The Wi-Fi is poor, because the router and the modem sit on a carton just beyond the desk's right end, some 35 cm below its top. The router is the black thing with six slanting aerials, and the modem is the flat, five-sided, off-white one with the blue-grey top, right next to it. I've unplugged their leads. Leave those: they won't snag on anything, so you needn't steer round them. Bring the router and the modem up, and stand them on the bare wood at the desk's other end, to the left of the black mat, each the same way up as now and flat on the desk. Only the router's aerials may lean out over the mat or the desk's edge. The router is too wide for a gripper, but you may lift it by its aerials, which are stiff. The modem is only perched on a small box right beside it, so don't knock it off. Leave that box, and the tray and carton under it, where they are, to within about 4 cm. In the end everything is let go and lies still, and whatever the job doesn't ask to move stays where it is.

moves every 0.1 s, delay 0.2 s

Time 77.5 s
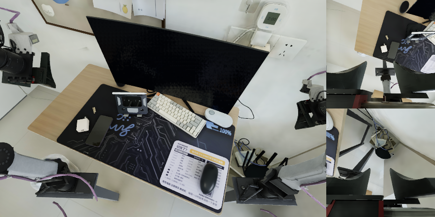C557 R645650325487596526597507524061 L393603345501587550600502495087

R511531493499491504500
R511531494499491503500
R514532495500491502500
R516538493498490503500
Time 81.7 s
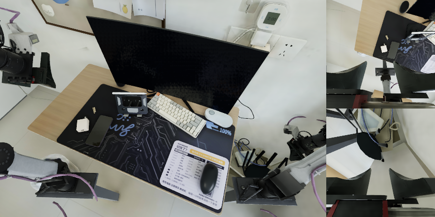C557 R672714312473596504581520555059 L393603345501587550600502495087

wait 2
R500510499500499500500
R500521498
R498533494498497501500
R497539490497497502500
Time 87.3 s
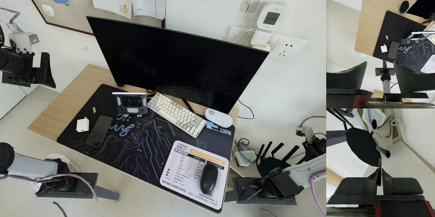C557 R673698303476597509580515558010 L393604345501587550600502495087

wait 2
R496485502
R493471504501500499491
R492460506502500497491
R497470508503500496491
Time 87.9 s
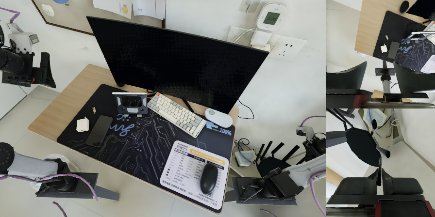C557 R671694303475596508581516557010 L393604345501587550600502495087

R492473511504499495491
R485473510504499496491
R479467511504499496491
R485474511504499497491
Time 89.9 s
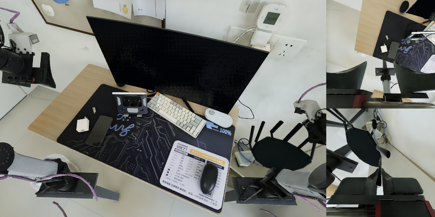C557 R639644309497596528579485559010 L393604345501587550600502495087

R495461518510499492491
R494458519511499491491
R489453519513498491491
R494459518512499492491
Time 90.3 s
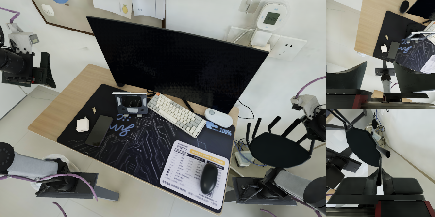C557 R633636310501594533577479560010 L393604345501587550600502495087

R493460519511500493491
R489459518510501494491
R484455518511502495491
R491460518512503495491
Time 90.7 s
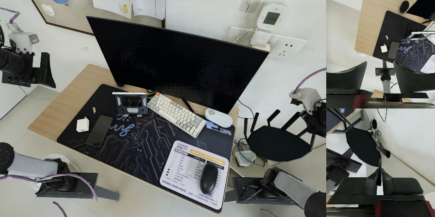C557 R626625311504592540575471560010 L393604345501587550600502495087

R487464517510505498491
R480467515507507502491
R471467514506509505491
R481473517507509504491
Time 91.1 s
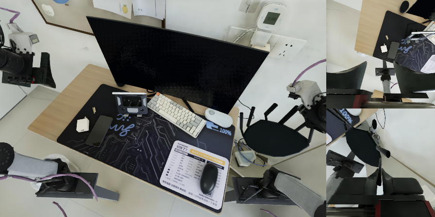C557 R617617311503590544576469558010 L393604345501587550600502495087

R479480518505512507491
R474485515502514510491
R474487514502513510491
R469489514502515514491
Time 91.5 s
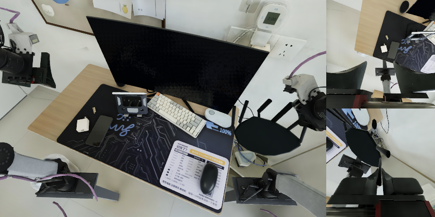C557 R608614310499591542582477552010 L393604345501587550600502495087

R465490514501517516491
R472491515502514513491
R467494513501515515491
R462495512500515517491
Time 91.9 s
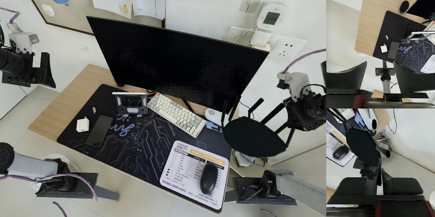C557 R599614309493592540590488543010 L393604345501587550600502495087

R467495513500512515491
R462498511499513517491
R456500510499514518491
R460501510499512516491
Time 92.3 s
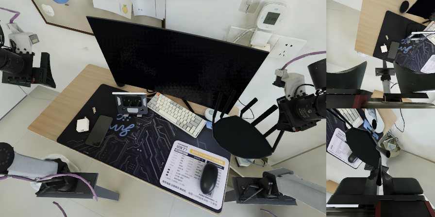C557 R590615308486591538595501531010 L393604345501587550600502495087

R458500506498514516491
R454499504498516516491
R453498504498516516491
R452497504498518516491
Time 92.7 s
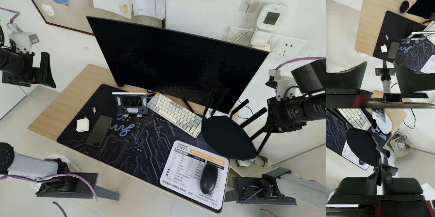C557 R579617306480591536597513521010 L393604345501587550600502495087

R450496504498519514491
R447496504498520513491
R458495508499517510491
R456496512499518509491
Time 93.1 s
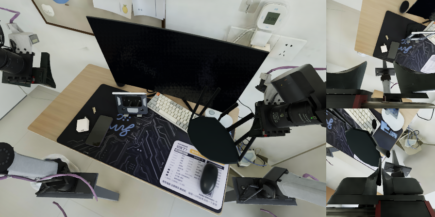C557 R568618302475590535597523510010 L393604345501587550600502495087

R452495514499519508491
R444494515500520509491
R451490515501517510491
R449485518503517511491
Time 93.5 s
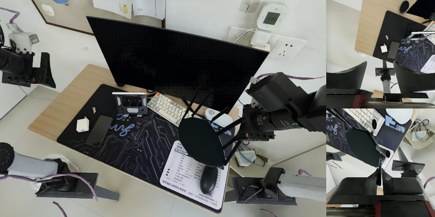C557 R558621300480593531597523494010 L393604345501587550600502495087

R445481521504517512491
R437483523504518512491
R447485521504515511491
R447485519504515510491
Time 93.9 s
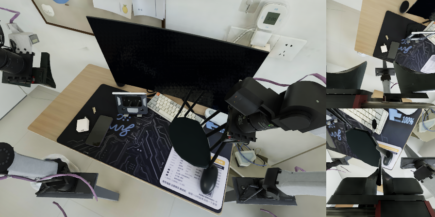C557 R546622301481594530595525480010 L393604345501587550600502495087

R445483518504515509491
R437484519504516510491
R447486518505514509491
R449487515505514508491 L507502499499501500500
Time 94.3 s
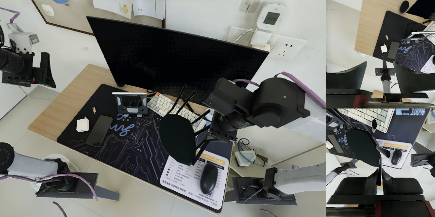C557 R534622302483594528591526467010 L393604345501587550600502495087

R447487513505515507491 L515504497498502500500
R438488513505516507491 L520506495498503501500
R446489514506514508491 L516505495
R449495513506514507491 L521505491498501502494
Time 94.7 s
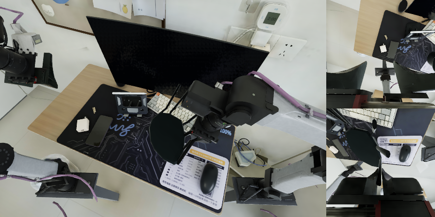C557 R522622302488596527586524455010 L397605345503588548600501492087

R451499513506513506491 L529504488499503502494
R448502513506513505491 L534505486499503502500
R456507514507510506491 L533506484499503503495
R467510514508506506491 L533507483499502504495
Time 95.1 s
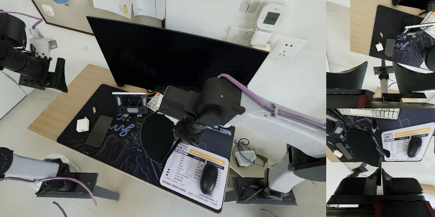C557 R511625301492596525581521445010 L407608342505590544599502484082

R474511516509504506491 L534508482500502504500
R480509515509502505491 L522505486501500503500
R485510513508501503491 L521504485502500504495
R485508513509501503491 L524504484503501504495
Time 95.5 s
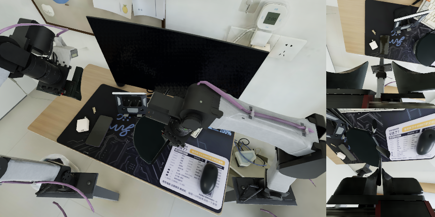C557 R506630302491596525577523441011 L420611337505591541597505476078

R483506514509501504491 L531506480503503505500
R484503514509501504491 L521504486503500503500
R491504511507501502491 L520504486505500503495
R498506508505500499491 L523504483506501504495
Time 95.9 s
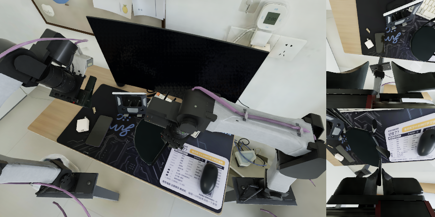C557 R505633301491596525577522441010 L431614330504591540594510468072

R503508505503500497491 L530505479506503504500
R502507505503500497491 L520502486506500502500
R500507505503500498540 L519502487507500502495
R498506506503500499540 L523503484508501502495
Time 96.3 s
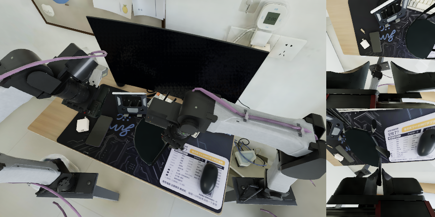C557 R506633301492597525577522440015 L440616323504590543591515461068

R497506506504500499540 L530504480509504502500
R496506506504499499522 L521503488508501502500
R495497500504499500516 L522503489508500501500
R493487494505499502506 L526504487509501501500
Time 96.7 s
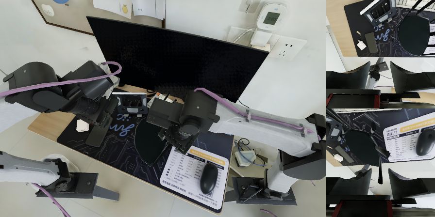C557 R507633301492597525577522440064 L448617317506588547587518455065

R490477489506499505500 L533504481509503500500
R485477492507499507500 L524503488508500500500
R494474495508499509500 L525501489509499498500
R504474496508500508500 L529498487510500497500
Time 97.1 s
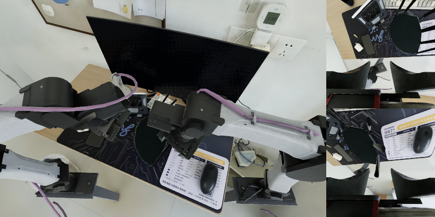C557 R507628296490596525577523440070 L457619310508585551584522450065

R513471493509500508500 L536498482510502496500
R509482496508500505500 L529495489509501495500
R516492502507500503500 L530493490509500493500
R523501506507500501500 L533490487509500492500
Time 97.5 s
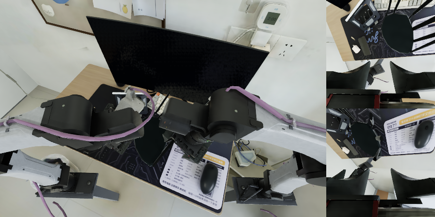C557 R513616292479593528573535441070 L467622302510582556581526447065

R530500508507500502500 L540492482509502492500
R520498509507499502500 L531494488507500493500
R521500513507499501500 L531494488507499493500
R524505516507499500500 L535493486507499491500
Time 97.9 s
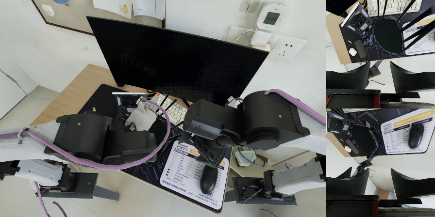C557 R524613290475592530571539441070 L475622296515579560579527445065

R529507516507498499500 L539495482508501491500
R522503514507497500500 L531496487507500493500
R516505513505499498500 L527496491506499493500
R512509513504500495500 L525494493505498493500
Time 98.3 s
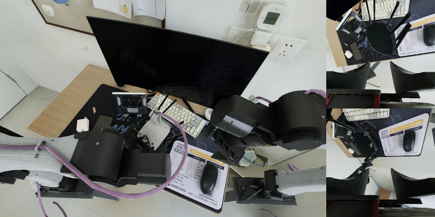C557 R536612292472590533568543440070 L486624290520575563579526444065

R510511513503501494500 L525495493505499493500
R509510512503501494500 L522496494504499494500
R507509512503500495500 L519496495504499495500
R505509511503500495500 L517494496504499494500
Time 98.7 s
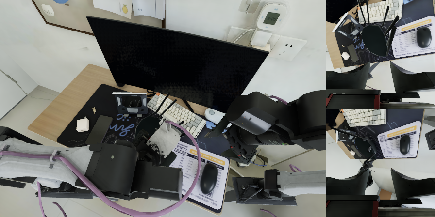C557 R541613293474590534566542438070 L491625288522574564579525444065

R503509510502499495500 L515494496504499495500
R502508510502499495500 L514494497503499495500
R502508510502499495500 L514494497503499495500
R502508510502499495500 L514495497503500495500
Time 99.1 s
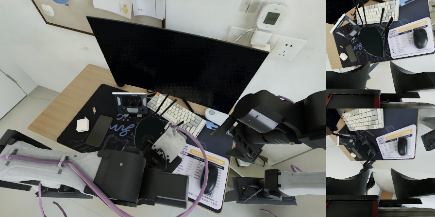C557 R545613294476591535565542436070 L494625286523573565580524444065

R499508509502499495500 L512494497503500496500
R497508508502498495500 L510494499503499496500
R495508508502498495500 L508493500503499496500
R494508508502498496500 L506493501503499497500
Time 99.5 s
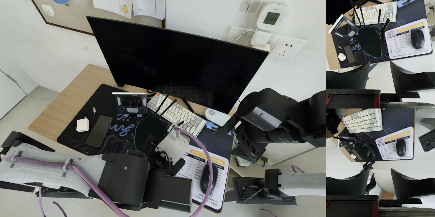C557 R547613295477591535564541435070 L496626285524572565580524444065

R494507508503498496500 L506493501503499497500
R494507508503498496500 L505493501503499497500
R493507508503498496500 L505494501503499497500
R493507509503498496500 L505494501503499497500
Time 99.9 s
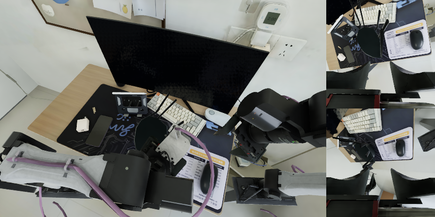C557 R547613295477591535564541435070 L497625285524572565580523445065

R493507508503498496500 L504494501503500497500
R493507509503498496500 L504494501503500497500
R493507509503498496500 L504494501503500498500
R493507508503498496500 L504494501503500498500
R493507508503498496500 L504494501503500498500
R493507509503498496500 L504494501503500498500
R493507509503498496500 L504494501503500498500
R493507509503498496500 L504494501503500498500
R493507509503498496500 L510503511503500498500
R493507509503498496500 L515512522503500499500
R493506508502498496500 L515523531
R496506507502499496500 L509533538503500507500
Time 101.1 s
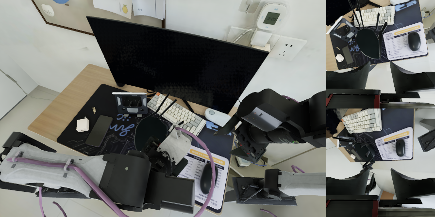C557 R546614295477591535565541436070 L502625285530570565581517444065

R498503505 L503529531502501508500
R499501505 L501527525501502509500
R498501504 L502526521500503508500
R498501504 L502526519500502507500
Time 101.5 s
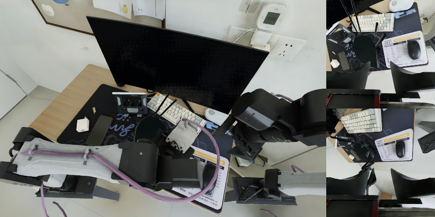C557 R546615296479591535567540437070 L506632295528569567582520446065

R498501504 L499527517499502507500
R498501504 L497521511499502506460
R498501504 L495515507499502506460
R498501504 L495511504499501505460
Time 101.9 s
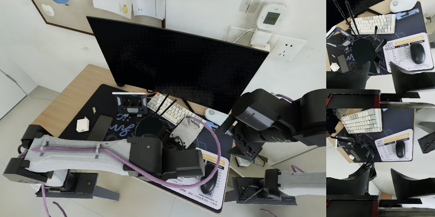C557 R546615296479591535567540437070 L508637300527569567581521445047

R499501503 L496510503499501504474
R499501502 L496510503499500503484
L498511501497500502490
L498511500497500502490
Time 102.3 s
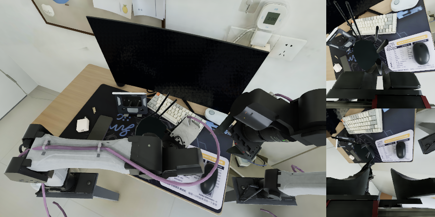C557 R545615296480591536567540437070 L507636301526568568579525444011

L498511500497500502490
L498497499496500500490
L498482497495501498490
L497467495494501496490
L498454495495501493490
L498444499498501491490
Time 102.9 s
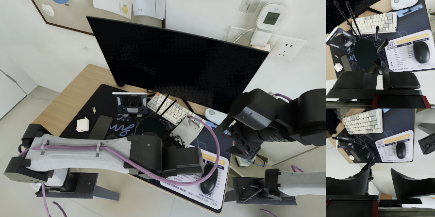C557 R545615297480591536567540437070 L505634298526574563578522442011

L489442503502501490490
L478443504504501491490
L468443503504502491490
L471444506504501490490
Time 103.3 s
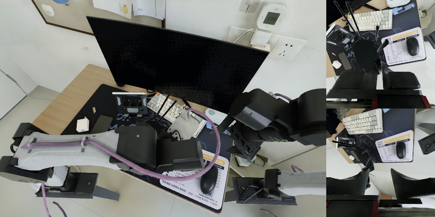C557 R545615297480591536567540437070 L504627296528577558579516440011

R505505503499500500518 L469442507505502488490
R510510507498501499518 L463447507505502490490
R515514508497501498510 L456451506504503491490
R511508502497500500500 L462460507505503494490
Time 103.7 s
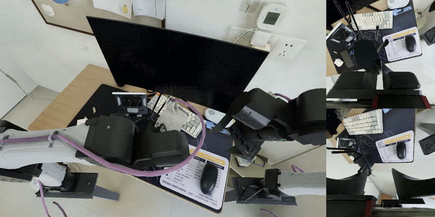C557 R546617299482591537566539436086 L497616295534576555579509439011

R514511503496500500500 L461463509506503494490
R517516506495501500500 L460466512506502495490
R522522508494501499500 L454466513506502496490
R516515503495499500500 L461468512506502495490
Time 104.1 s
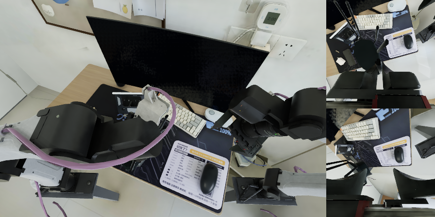C557 R551623303486593535564535432087 L487608294540575553578504437011

R517517503494498501500 L461468517507502495490
R519520506494499501500 L459470521507501496490
R524526507493500500500 L453471523508501497490
R516518502494498500500 L460475520508501498490
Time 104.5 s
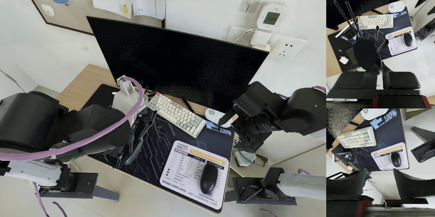C557 R559630308490594531562530427087 L477601295544573552576500435011

R516518502495498501500 L461475521508501498490
R518520505495499502500 L460476523508501498490
R524526506494500500500 L456475526509501498490
R516518502495498501500 L462477521509501499490
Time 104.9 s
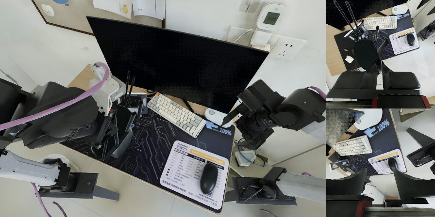C557 R566638312494596527559525423087 L467596300545572553577500436011

R516518502495498501500 L461479522510502500490
R518522505495499502500 L461481524509501501490
R523528506494500501500 L458478528510501500490
R516521502494498501500 L465480521510502500490
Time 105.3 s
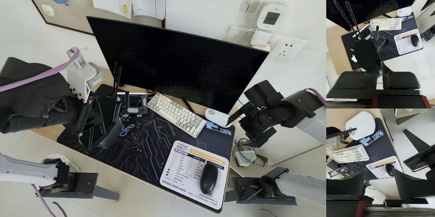C557 R575647316497597523556520420087 L455591308544570557578502438011

R515521501494498501500 L466481521510503501490
R518523504495499502500 L466483524509503502490
R523529505494500502500 L463483529510502503490
R516522501495499502500 L471483520510505502490
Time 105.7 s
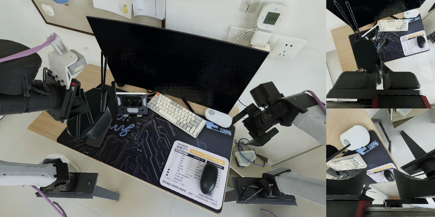C557 R583655319499598518553516417087 L444590316539570559581504441011

R515522501495498502500 L474484520511506502490
R517523503496499503500 L474486523510506502490
R523529504494501502500 L470489529510505504490
R515522500495499503500 L477491521509506505490
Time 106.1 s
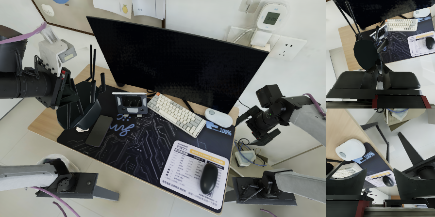C557 R590662322501599515552513415087 L437589324537570562582507443011

R514522500496499503500 L481495523509507506490
R517524502497500503500 L483498529508508505490
R522530502495501503500 L479501535507507505490
R514522499495499503500 L483499527507507505490
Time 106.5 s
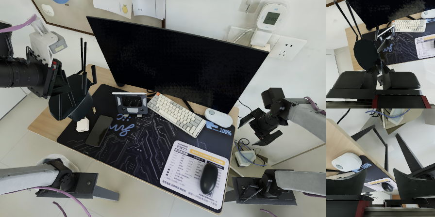C557 R599672324502599511548509413087 L427590333533570564583511445011

R513522499496499503500 L485499526508509505490
R516525502498500503500 L485497529509510504490
R521531501497501504500 L483499535509510503490
R514524497496500504500 L487498528508509504490
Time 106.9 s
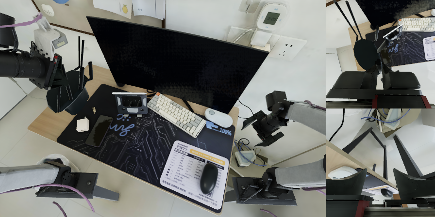C557 R606679326503600509546507412087 L422594342531571563582513445011

R512523497497499504500 L487499527508510504490
R514526500498500503500 L487498529509510503490
R518532500497501504500 L484498536510510502490
R511525497497500504500 L488496528510510503490
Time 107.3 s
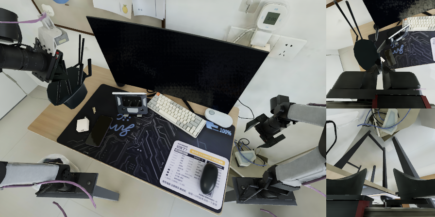C557 R613689327503600506544504410087 L416598351531572562581514443011

R512524497498500504500 L488498527509511503490
R515526501499501503500 L489497529510511502490
R518533499498502504500 L486497537511512502490
R512524500499500504500 L490494529511511502490
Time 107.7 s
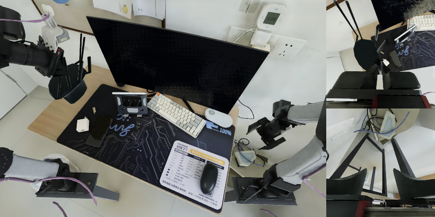C557 R620698326503600503542502409087 L411603361532573560579515440011

R515522504501500503500 L490493529512512502490
R519524508503500502500 L491488532514512501490
R522531507502501502500 L488489539515513501490
R515523505 L492487530514512501490
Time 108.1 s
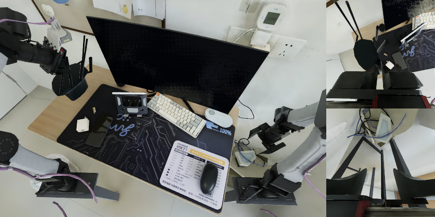C557 R625709325502600501539500408087 L406610371535573558576514436011

R515523505501501502500 L492484531515512501490
R519526506503501501500 L492479534517513501490
R523532505503502501500 L490481541518514501490
R516524502 L492478534518513501490
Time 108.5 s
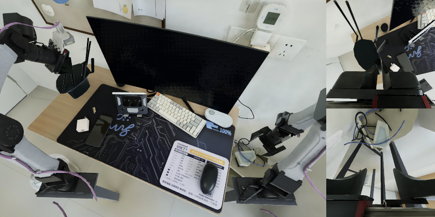C557 R631718324502600501537500407087 L402618379538574555572512432011

R515525503 L494483530517512501490
R518528506503500501500 L495485529517512500490
R522535505503501501500 L495489534518512500490
R514526502 L497486527517511500490
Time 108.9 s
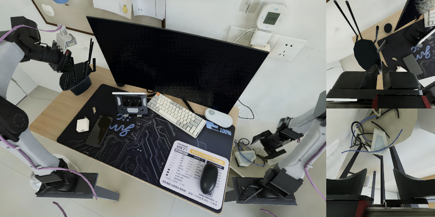C557 R638730323502600501535500406087 L399626390542573554568515428011

R511526505 L499492517515510500490
R511526509 L502494510514508500490
R512528511 L503498506513508499490
R507520507 L504491501511507499490
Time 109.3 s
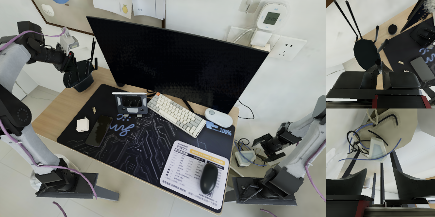C557 R642738323502600501534500406087 L397632395543571556566518427011

R505516507 L502487500509506499490
R505514509 L501491499507505500490
R505515509503501501500 L501494499506505500490
R503513507 L500497498504504500490
